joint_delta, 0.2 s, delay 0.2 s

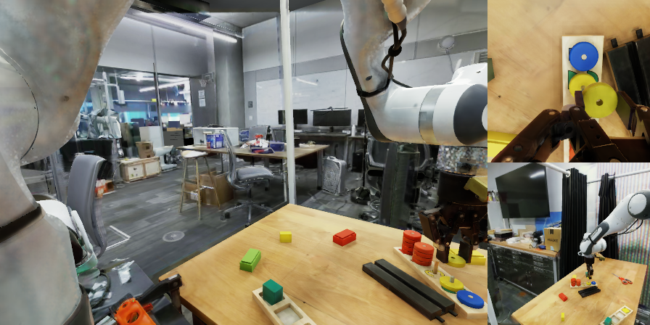R joints -28 37 8 -100 -8 136 -65, 620 -233 85, -1 -1 -100, -75 66 0, 35. Camera 43 -293 366, 64 74 -20, 76 -65 -3

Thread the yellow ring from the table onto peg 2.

R496541503527501517486465
